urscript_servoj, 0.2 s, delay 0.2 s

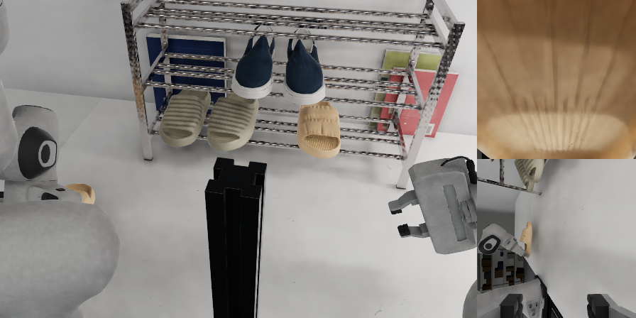R joints -6 -2 -3 -162 68 111 -24, 298 -193 168, -7 89 -45, 4 -45 -89, 51. L joints 14 12 17 -159 21 134 58, 181 470 60, -62 -2 -78, 0 -100 3, 77. Camera -225 4 704, 76 12 -64, 16 -99 0
servoj([-0.0978, -0.0382, -0.0591, -2.8252, 1.1804, 1.9344, -0.4193]) # right
rq_move(89) # right
servoj([0.2525, 0.2074, 0.3037, -2.7745, 0.3747, 2.3426, 1.0150]) # left
rq_move(3) # left

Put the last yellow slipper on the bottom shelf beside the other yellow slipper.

rq_move(84) # right
servoj([0.0919, 0.0618, 0.1778, -2.8614, 0.4476, 2.3080, 0.9694]) # left
rq_move(137) # left
